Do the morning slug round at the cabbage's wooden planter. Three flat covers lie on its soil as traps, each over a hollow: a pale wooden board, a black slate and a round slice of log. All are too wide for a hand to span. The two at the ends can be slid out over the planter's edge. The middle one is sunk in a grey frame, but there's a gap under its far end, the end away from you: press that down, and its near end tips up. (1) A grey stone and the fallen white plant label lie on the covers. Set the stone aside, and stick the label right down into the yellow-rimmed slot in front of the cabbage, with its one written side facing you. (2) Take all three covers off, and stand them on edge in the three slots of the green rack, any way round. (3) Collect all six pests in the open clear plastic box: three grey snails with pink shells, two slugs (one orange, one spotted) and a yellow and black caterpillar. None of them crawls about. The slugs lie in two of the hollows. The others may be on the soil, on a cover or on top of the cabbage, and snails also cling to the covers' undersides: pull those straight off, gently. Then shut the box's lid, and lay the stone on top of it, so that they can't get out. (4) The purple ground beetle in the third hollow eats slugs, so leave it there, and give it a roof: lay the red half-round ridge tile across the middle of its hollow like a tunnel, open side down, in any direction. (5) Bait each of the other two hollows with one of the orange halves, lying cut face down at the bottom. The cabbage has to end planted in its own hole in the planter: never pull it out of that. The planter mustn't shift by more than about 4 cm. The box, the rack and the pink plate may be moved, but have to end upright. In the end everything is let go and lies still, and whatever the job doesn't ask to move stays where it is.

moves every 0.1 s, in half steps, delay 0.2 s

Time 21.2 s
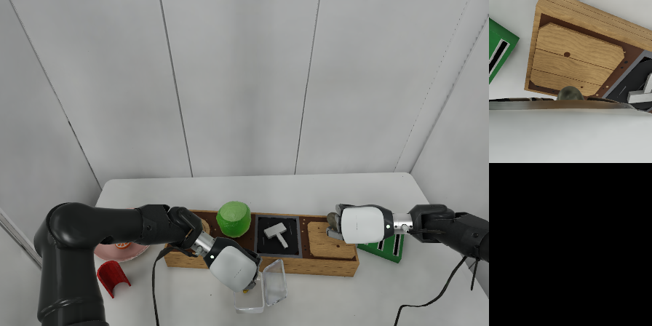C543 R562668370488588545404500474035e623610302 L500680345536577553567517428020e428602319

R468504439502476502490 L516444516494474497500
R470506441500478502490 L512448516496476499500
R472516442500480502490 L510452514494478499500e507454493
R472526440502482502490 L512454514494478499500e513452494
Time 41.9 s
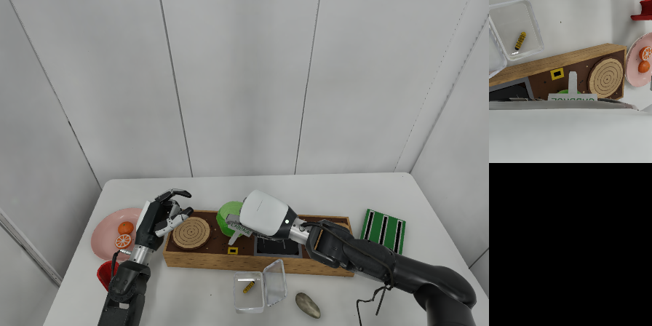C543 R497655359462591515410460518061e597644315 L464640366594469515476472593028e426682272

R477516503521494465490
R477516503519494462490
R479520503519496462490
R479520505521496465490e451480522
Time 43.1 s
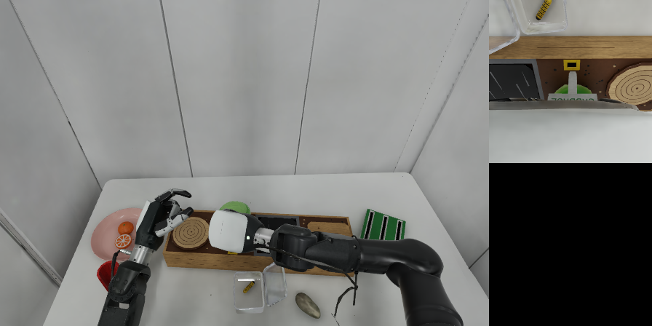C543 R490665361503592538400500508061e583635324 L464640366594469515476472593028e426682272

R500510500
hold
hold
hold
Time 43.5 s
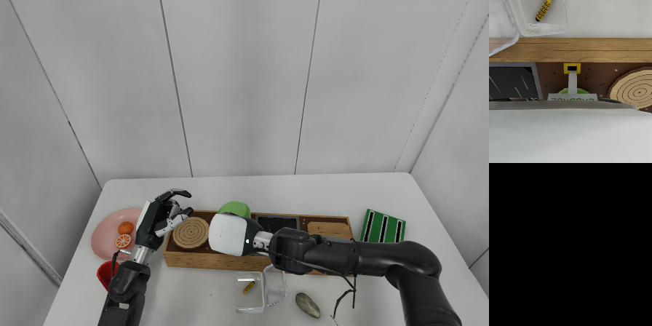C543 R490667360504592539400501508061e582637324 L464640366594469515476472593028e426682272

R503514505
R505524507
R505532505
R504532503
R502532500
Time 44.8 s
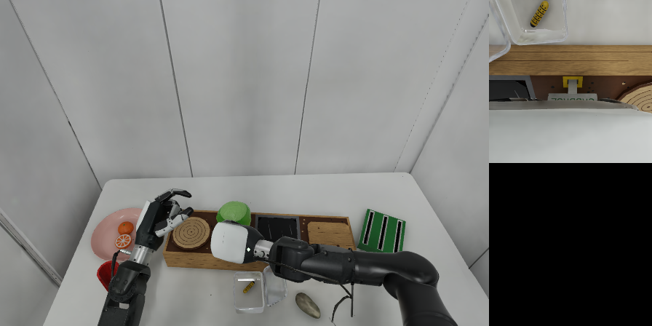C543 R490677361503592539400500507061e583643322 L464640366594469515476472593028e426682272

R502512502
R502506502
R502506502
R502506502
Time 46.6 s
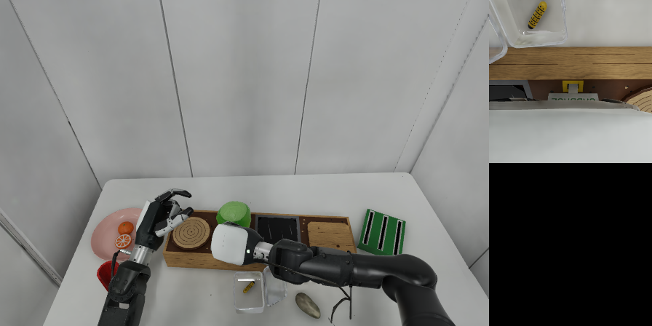C543 R490680362503592539400500508067e582644321 L464640366594469515476472593028e426682272

R500498498
R498496498
R499474490
R498450482
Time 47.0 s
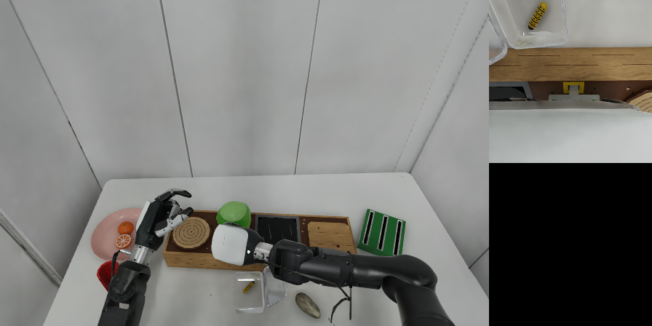C543 R491680362503592539400500509068e582644321 L464640366594469515476472593028e426682272

R512426484497504508478
R529406494496510516478
R555426514493520523490
R567452523490524527500
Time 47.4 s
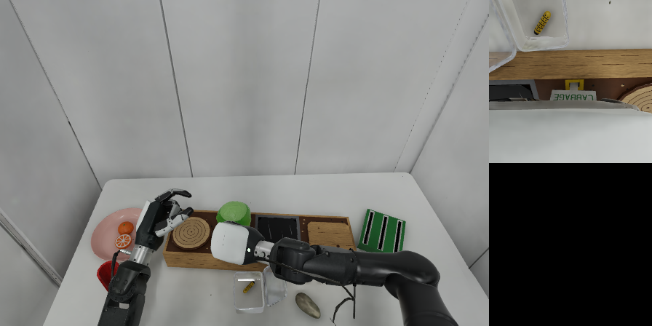C543 R492673359502593536401498511058e584642321 L464640366594469515476472593028e426682272

R550478517492516517500
R552494515490514515500
R558492516489516519500e543536464
R560492520492518517500e539538463
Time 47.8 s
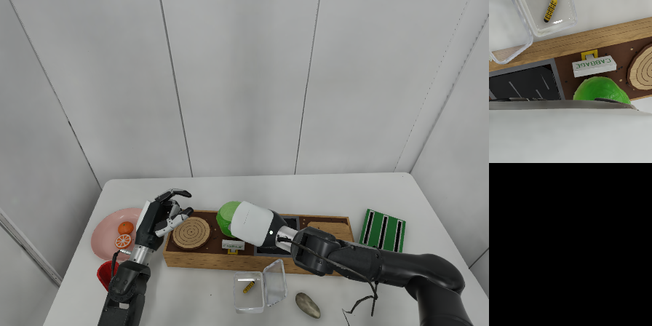C543 R502664363494595531404486524052e593641318 L464640366594469515476472593028e426682272

R564502521492518517500
R566508521489516519500
R569510524489516519500
R575514528489520519500
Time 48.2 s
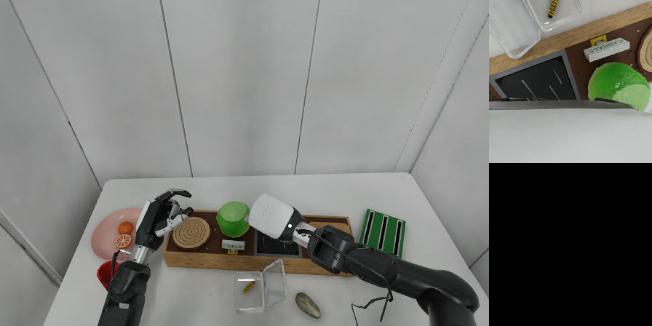C543 R512664366485595526409476535052e600647312 L464640366594469515476472593028e426682272

R575520528489522521500e531538452
R563520523490520517500e522540457
R552524515490516517500
R541522512492512515500
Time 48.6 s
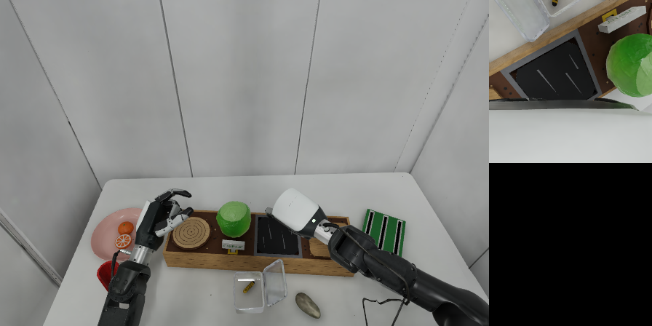C543 R524667372475594522419468548052e607652305 L464640366594469515476472593028e426682272

R537520511494512513500
R531516508494510511500
R522510505495508507500
R519506507497506506500e496520485
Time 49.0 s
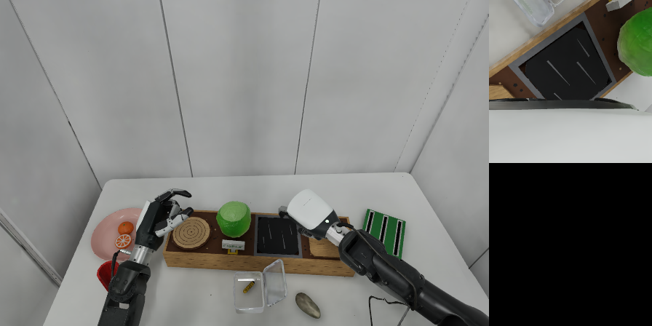C543 R531671374468593519426463557052e609657300 L464640366594469515476472593028e426682272

R515504506497506506500e494522485
R514506504497504506500
R510506501497504506500
R512504502497504506500
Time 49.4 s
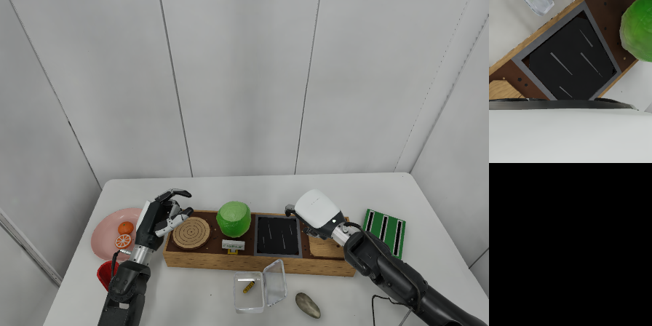C543 R535673376465592518431462561052e609660297 L464640366594469515476472593028e426682272

R510502503497504506500
R506500503
R502496500e497508495
R498494500
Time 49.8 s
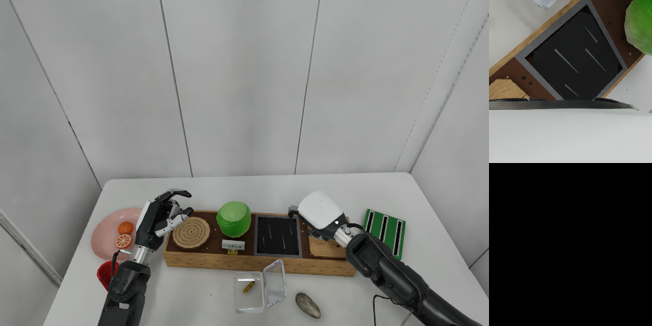C543 R537675376464592517434462564052e609661295 L464640366594469515476472593028e426682272

R496494497
R498496498
R498496498
R498494498
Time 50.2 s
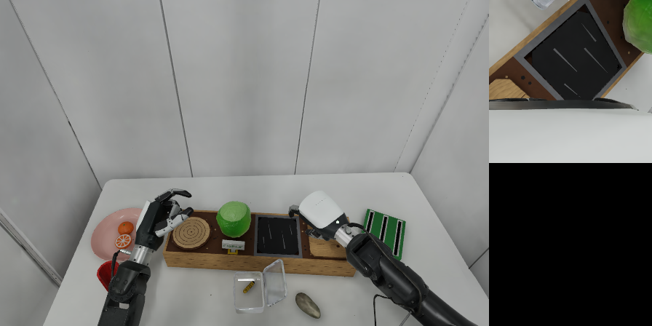C543 R537675377462591517435461565052e608662295 L464640366594469515476472593028e426682272

R498494498
R498494498
R498494498
R498494498
R498496500
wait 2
R492518499
R484538500
R486546498
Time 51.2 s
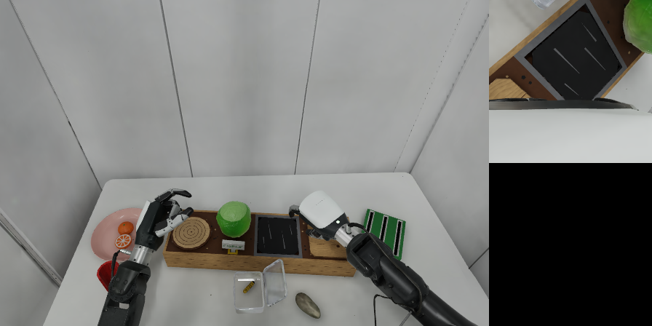C543 R537675377462591517434461564052e608662295 L464640366594469515476472593028e426682272

R495548495
R516530498
R531516498
R543510498
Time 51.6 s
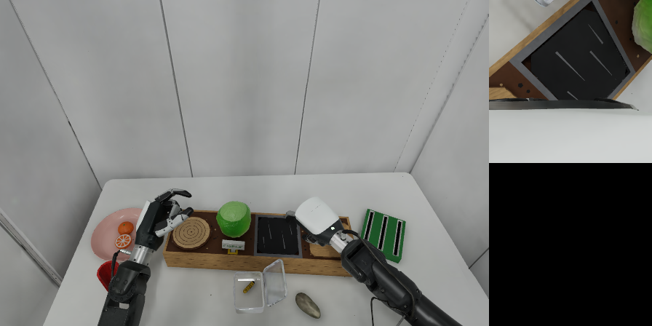C543 R535681376462591517434460564052e607665293 L464640366594469515476472593029e426682272

R555514499
R559514500
R559512500
R532494500
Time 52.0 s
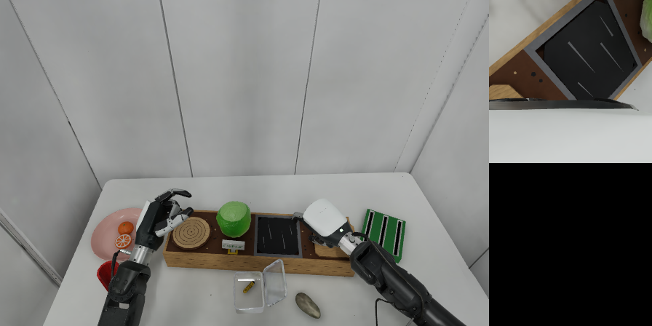C543 R541682376461590518434459563051e610664291 L464640366594469515476472593029e426682272

R506472501
R509446505500496498490
R527424512505490497490
R559432524507490493500
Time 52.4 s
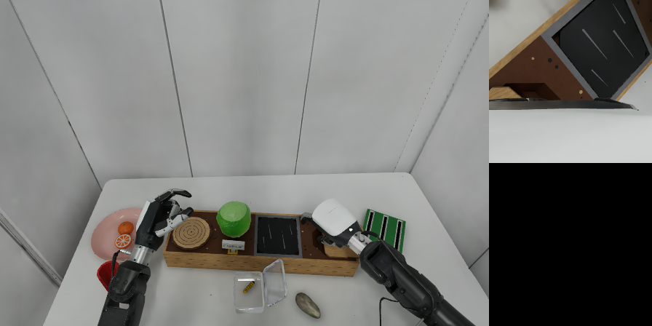C543 R546681375462591515434462565050e614661290 L464640366594469515476472593029e426682272

R575454530507490491500
R581472529505488491500
R556486520503494494500
R558494516
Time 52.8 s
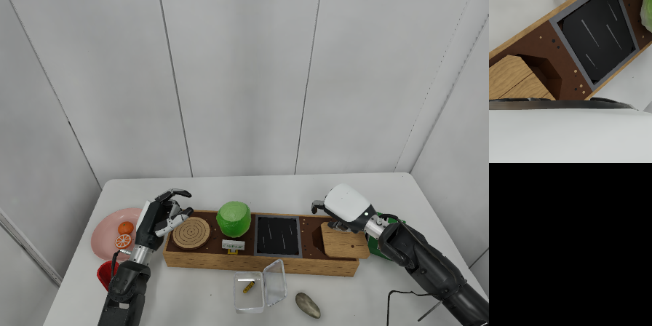C543 R555670379464592515427462556042e619652292 L464640366594469515476472593029e426682272

R565500511504498501500e531452492
R581504511e536442491
R565506511503502494500
R558512506502506498500
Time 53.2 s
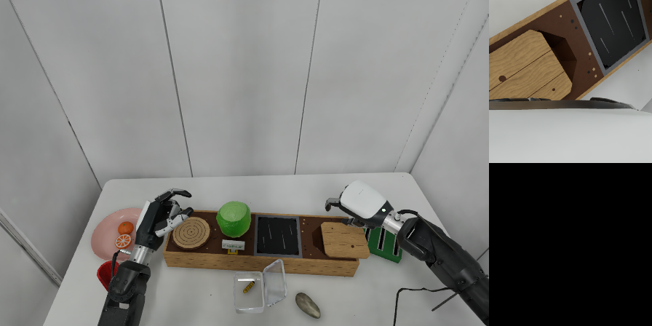C543 R565669381463592516425461553042e624646291 L464640366594469515476472593029e426682272

R557518500503506505500
R573526498503508505500e521480481
R561526498500508502500e520472489
R558530492504510503500
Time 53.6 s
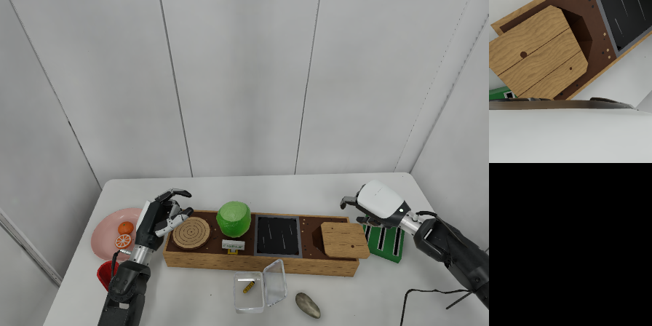C543 R576670382462591520426458553042e627642289 L464640366594469515476472593029e426682272

R558530486513514510500
R557532484513514512500
R548550470512518514500e512520457
R527542463520520519500e508530453
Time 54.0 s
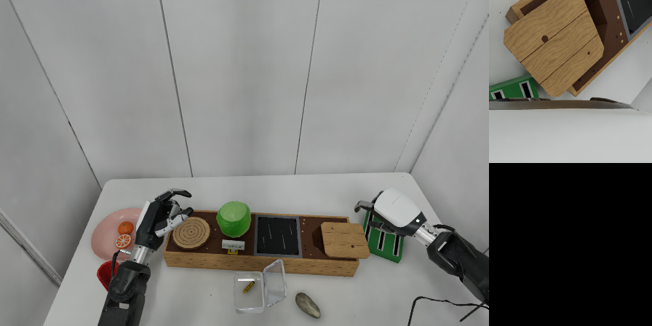C543 R586674381459587527433451555042e630641284 L464640366594469515476472593029e426682272

R506542454523518521500
R493544451519516521500
R487532464512510514500
R488522472511508512500
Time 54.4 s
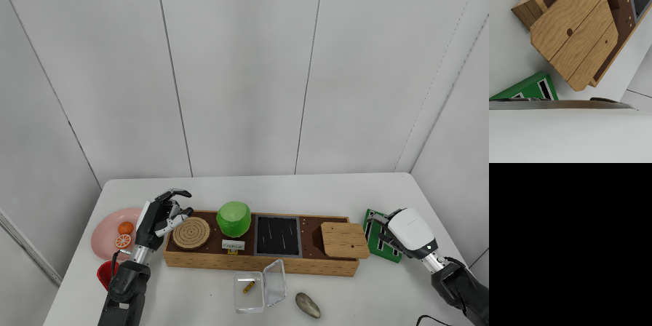C543 R592680376454576545447435555042e631647276 L464640366594469515476472593029e426682272

R493514477514508512500
R493512479514508512500
R493518481511508510500
R496514487505506507500
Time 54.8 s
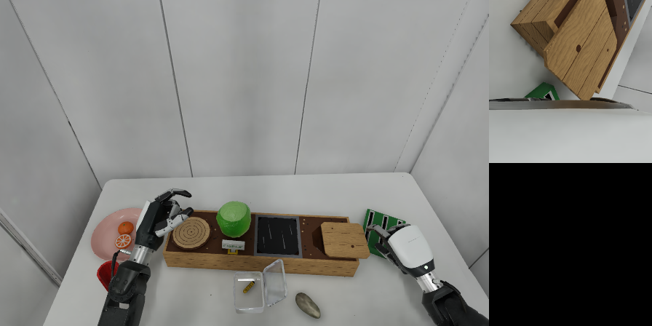C543 R590683371451567555456426551042e629655271 L464640366594469515476472593029e426682272

R497508490505504505500
R499504490507506505500
R496508487509506507500e481534479
R494512485509506507500e477540477
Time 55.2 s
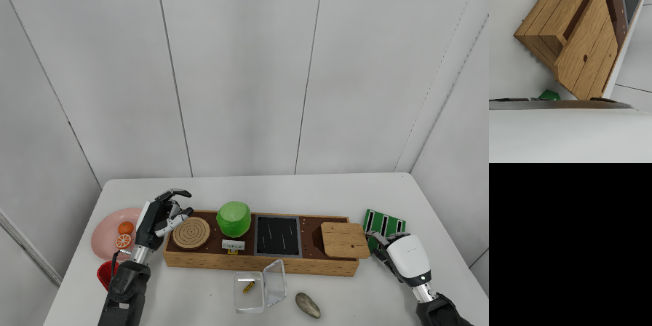C543 R589686368450563559461422549042e627660268 L464640366594469515476472593029e426682272

R499508490505504507500
R503504496
hold
hold
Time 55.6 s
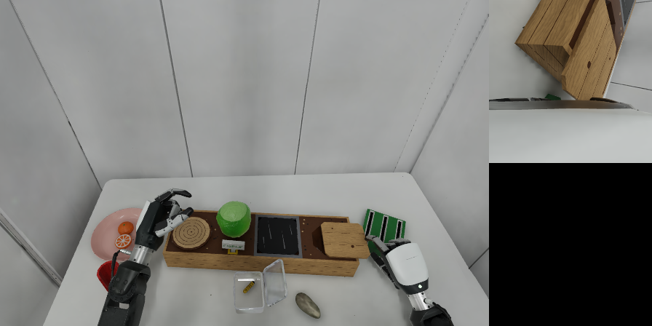C543 R588687366449558563465419547042e624665266 L464640366594469515476472593029e426682272

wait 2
R484500502
R463500503
R451500503
R449498501
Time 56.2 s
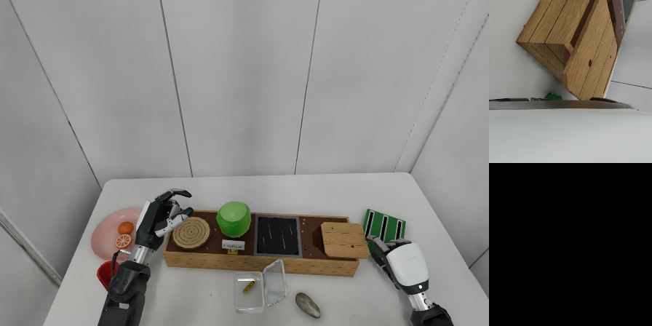C543 R587687366450558564465419547042e623665266 L464640366594469515476472593029e426682272

R469500502500500502461e483520494
R484498500500500500461e487516492
R498500500500500502491
R501512496496500499495
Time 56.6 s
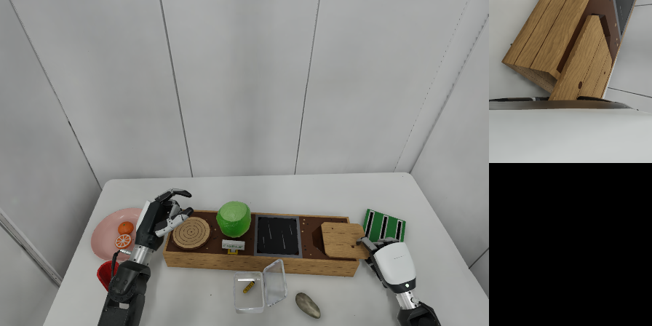C543 R580686367450557565465418546012e621668266 L464640366594469515476472593029e426682272

R500512498496500499495
R498512498496500499495
R500492498
R498472498
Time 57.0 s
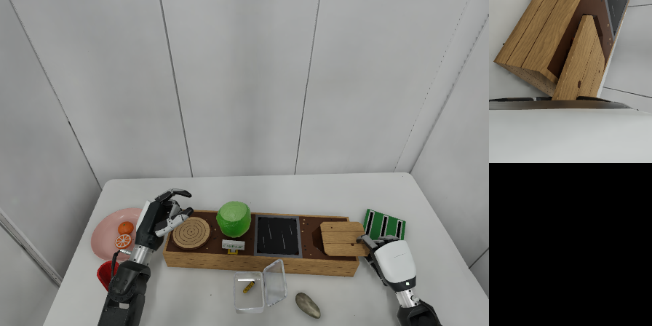C543 R580685367449556565466417545010e620668266 L464640366594469515476472593029e426682272

R499444496
R499424496
R500406498e524476485
R500398498e520478487
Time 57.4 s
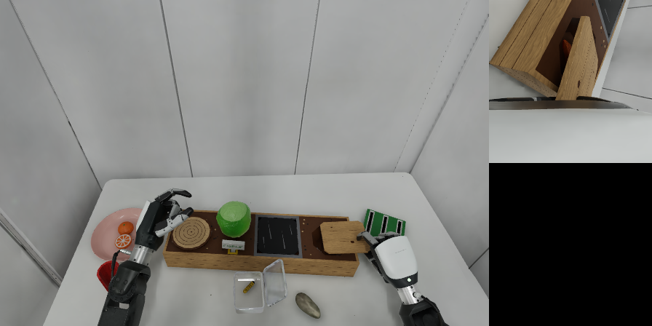C543 R579679367449558563465419547008e623666265 L464640366594469515476472593029e426682272

R500408498
R501424496
R500460498
R500480500e498502498
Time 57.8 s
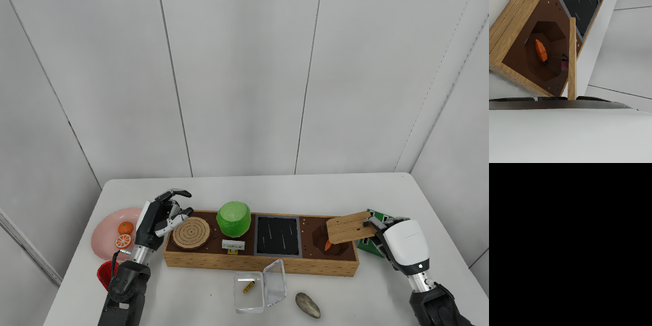C543 R580664367449559563465419547006e627661263 L464640366594469515476472593029e426682272

R500496500e494508497
hold
hold
hold
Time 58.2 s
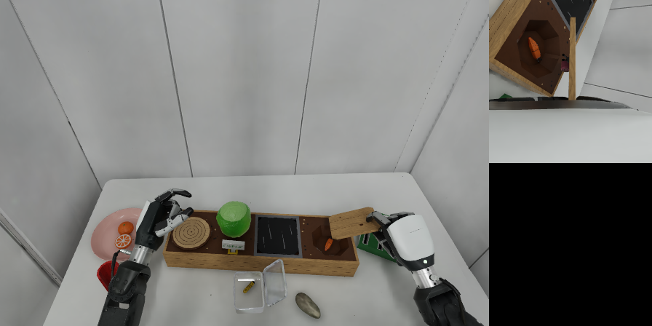C543 R580660367449558564465419547006e628660263 L464640366594469515476472593029e426682272

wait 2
R487492504500498514499 L514498490493504495500
R476486511500496526499 L525494479483508490500
R470484514501492536499 L541490467476514487500
R468480516503492539499 L550488460472518484500
R469478518503492539499e453546520 L554486457470520482500
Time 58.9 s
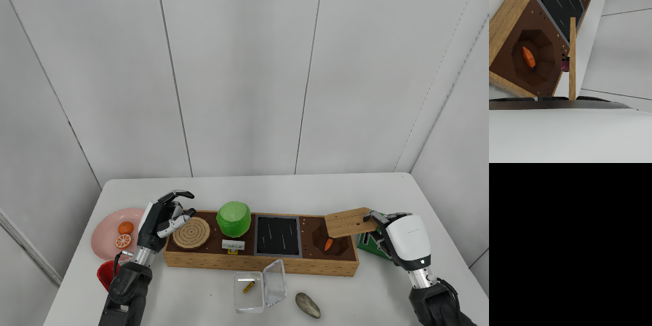C543 R577659367442553562474416547006e625664263 L467639364593466514479480596029e426683271

R467476518503492541499e451546522 L554486457470518480500e485496492
R469478518502494543499 L556486459470518482500e472488498
R469480518502494543499 L558492461472520486500
R467478518502492543499 L558492472472518486500
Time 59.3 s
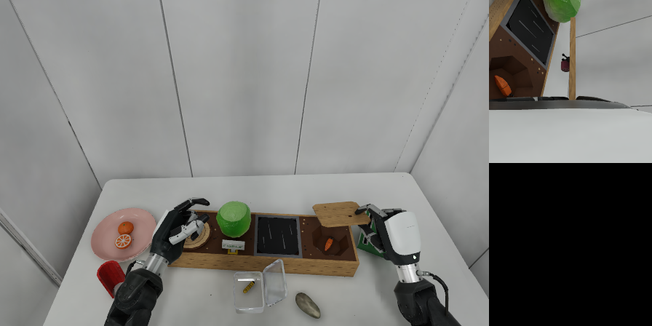C543 R571655370426534559495411545006e617671267 L477636356589455510491503599029e426683269

R467478518503490541499 L561492480472518486500e477476533
R469478518503492541499 L570496491474520486500
R467478518501492540499 L570496502474518484500
R465478517501492540499 L576498506472518482500
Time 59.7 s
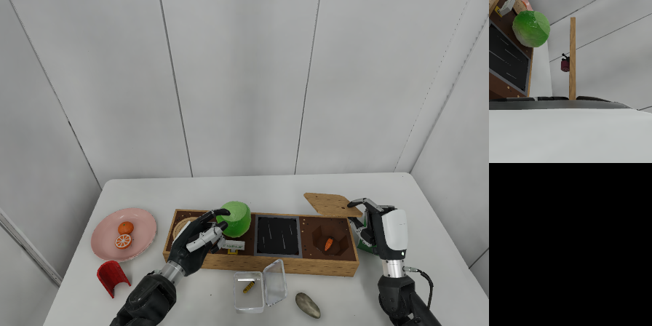C543 R565651373417511554518413545006e608677271 L489636351584446510506526596029e423680272

R465478517503492541499 L584502507472520482500e533490553
R480484511502496527499 L554498507483512490500e511484540
R480486511501496522499 L551498511483510490500
R480484511500494528499 L556500516476512485500
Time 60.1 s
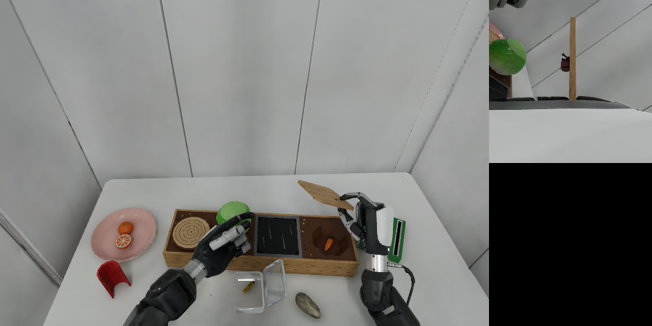C543 R559648376414489550537420546006e598682275 L503637351579439511521542588029e427679279

R483488510501496520499 L572508522470518480500e532482549
R487494504501498508499 L575508524470520480500e527476554
R500496502 L565514539472518484500
L556512546472516482500
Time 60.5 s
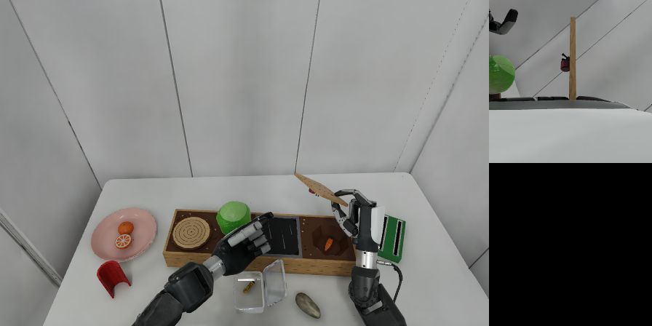C543 R556646377415477548547425548006e592684277 L513639354573433515534554576029e432677286

L556516550470518480500e529468554
L554516548472518482500e521460555
L533510539485510492500
L523506535489506492500
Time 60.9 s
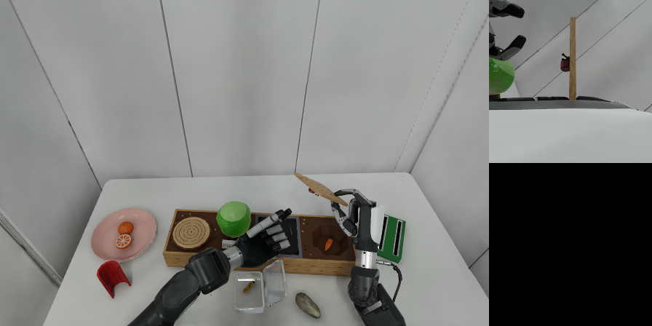C543 R556646378415477548547426548006e592684278 L524643362565427521551563558029e437673295

L526508530485510490500e509468536
L529510526483510492500e507464537
L523506525490508497500
L509498521
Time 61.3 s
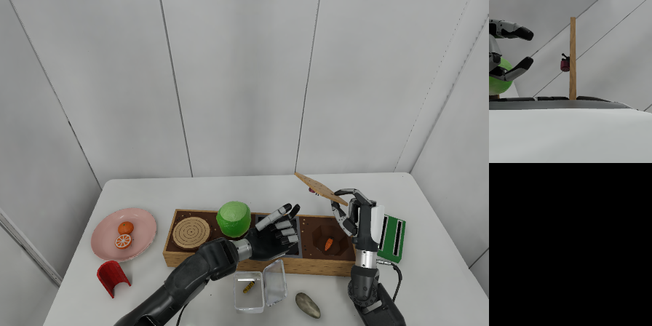C543 R556645378415477547547426547006e592684278 L530646367561425525560565547029e440668301

L510500515494502497500
L513502508493504495500e495470524
L515502508493506495500e494464527
L513502512496504499500
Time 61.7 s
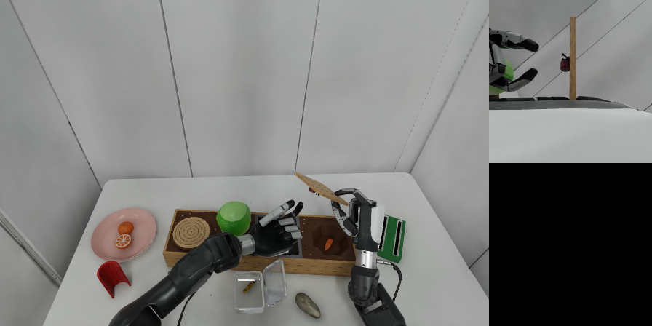C543 R556645378415477548547426547006e592684278 L532647371560425528563566542029e441664305

L503500521496500497500
L508502515497502495500e504474519
Re510494503 L507502507e500476516
Re510494503 L503498505
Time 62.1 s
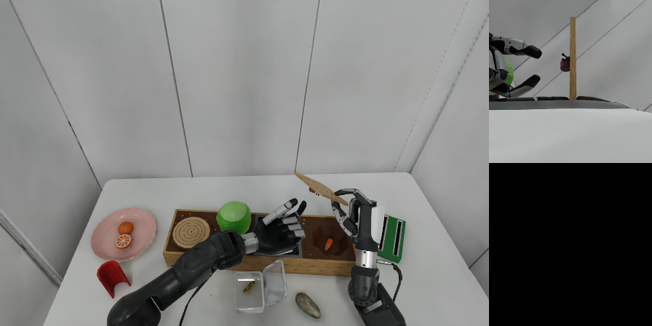C543 R556645378415477548547426547006e592683278 L534648373558425530566566538029e441660308

L497494506
R496502499 L495498505
L497498504
L497498504
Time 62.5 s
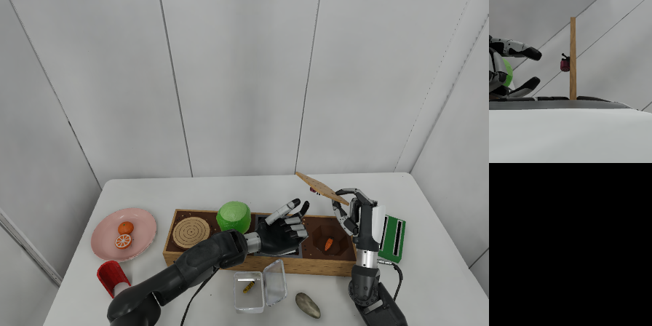C543 R556645378415476548547426547006e593683278 L535648373559424529566565536029e441658310

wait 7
L510488503
L519476507498498500500
L529466508
L535460507498500498500
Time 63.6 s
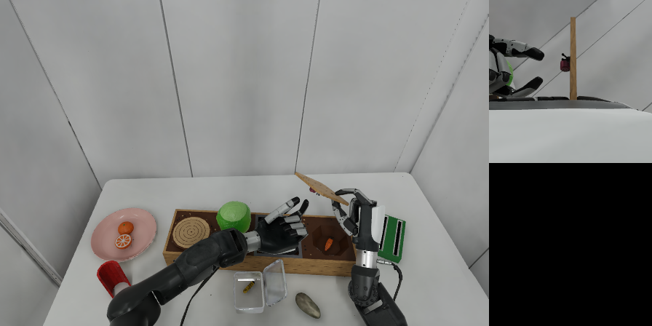C543 R556645378415476548547426547006e593683278 L535647374558424530566565537029e442657310

L534462505e521468523
L527470506e515468522
L518482502504500503495
L508490501504500501495
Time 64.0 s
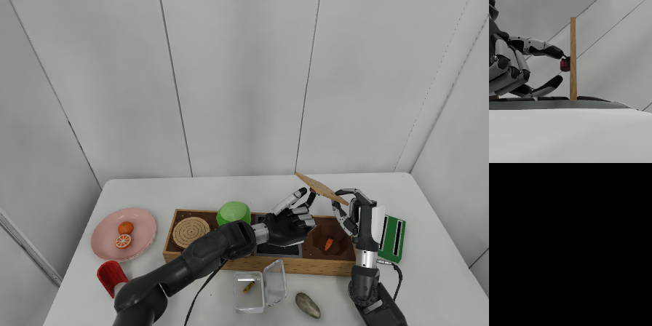C543 R556645378415476548547426547006e593683278 L540640376557424532567565536029e445654313

L506498497502502500491
L505502495500502502491
L505502495500502502491
L505502495500502500491
